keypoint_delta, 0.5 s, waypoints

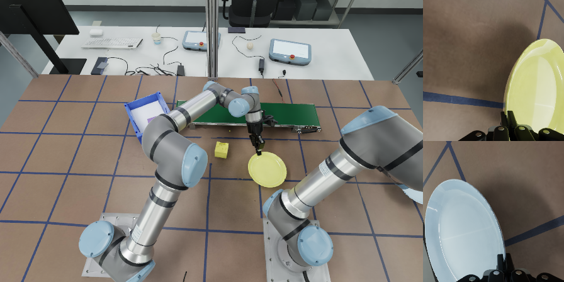R 870 962 397, 54 77 -34, -65 64 40, 5. L 229 962 515, 20 77 -61, 24 -64 -73, 5. Camera 1028, -1 85 52, 100 1 0

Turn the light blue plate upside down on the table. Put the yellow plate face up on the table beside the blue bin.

R500502500497502502503496498 L365467622537502521532497511
